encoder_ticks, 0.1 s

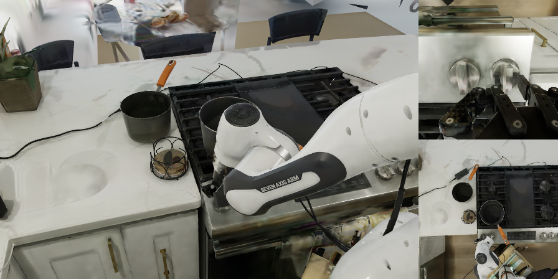R joints -19 -28 10 -163 -8 149 39, 394 -96 37, 19 -18 -96, 69 72 0, 34. Camera 83 480 757, 41 -66 -62, -85 -53 1
1828,1730,2157,196,1959,3746,2497,34

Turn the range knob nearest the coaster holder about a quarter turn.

1832,1727,2154,190,1960,3749,2490,0
